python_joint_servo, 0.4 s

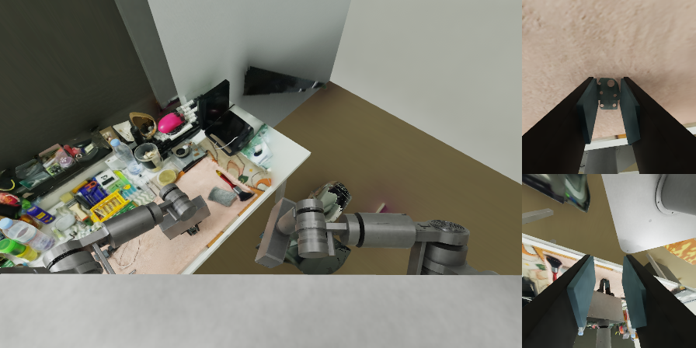R joints 136 -98 1 83 41 -74 18, 305 -10 185, 9 29 -95, -95 31 1, 25. L joints -109 -98 138 -49 -8 67 -81, 410 243 19, 3 1 -100, 59 -81 1, 21. Torso joints 12. Base. Camera 72 1 875, 56 0 -83, 0 -100 1
right.servo_j([2.382, -1.705, 0.026, 1.447, 0.721, -1.298, 0.314])
right.gripper.move(0.025)
left.servo_j([-1.903, -1.711, 2.408, -0.857, -0.135, 1.169, -1.419])
left.gripper.move(0.021)
torso.move(0.012)
base.move(0.000, 0.000, 0.000)

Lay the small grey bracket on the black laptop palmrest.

right.gripper.move(0.026)
left.servo_j([-1.900, -1.668, 2.464, -0.951, -0.178, 1.226, -1.460])
left.gripper.move(0.017)
